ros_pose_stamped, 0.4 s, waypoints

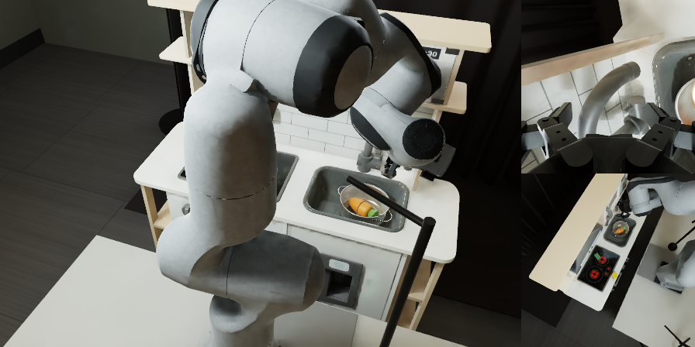R 527 -191 163, 76 10 -64, -65 22 -73, 84. Camera -378 -174 822, 71 26 -66, 35 -94 0
pose: {position: {x: 0.5273, y: -0.1915, z: 0.1631}, orientation: {x: -0.582, y: 0.695, z: -0.227, w: 0.355}}
gripper: {position: 0.0841}

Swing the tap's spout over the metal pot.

pose: {position: {x: 0.4802, y: -0.1801, z: 0.1604}, orientation: {x: -0.526, y: 0.741, z: -0.162, w: 0.384}}
gripper: {position: 0.0843}
